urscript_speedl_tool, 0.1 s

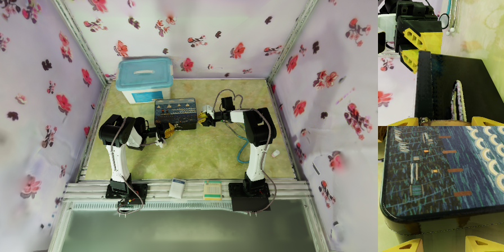R 62 884 553, -93 37 7, 5 -7 100, 23. L -92 881 482, 97 11 22, -7 98 -20, 29. Camera 950, 0 87 50, 100 0 0

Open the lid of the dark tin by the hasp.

speedl(in_tool([0.006, -0.010, 0.009, 0.05, 0.02, 0.00]), a=5) # right
rq_move(193) # right
speedl(in_tool([0.006, -0.030, -0.001, -0.09, 0.00, 0.08]), a=5) # left
rq_move(202) # left
